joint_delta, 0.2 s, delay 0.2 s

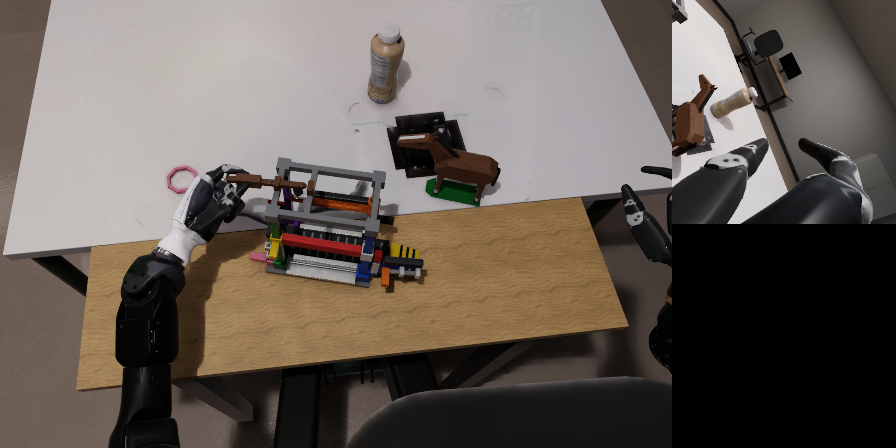R joints -10 -66 23 -23 5 6 -53, 427 -341 316, 85 52 -1, 25 -38 89, 24, tips -1 93 171, -1 138 178, -14 100 120, -32 100 120, -50 102 118. L joints -29 22 1 15 -40 16 -25, 523 166 222, 10 -87 49, 99 2 -17, 12, tips -1 105 162, -4 137 172, 7 102 116, 26 106 115, 44 111 111. Camera 117 64 872, 44 -3 -90, -8 -100 0

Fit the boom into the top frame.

R500500500500500500500504t500500500i500500500r500500500 L503519457496456476538488t500500500i500500500
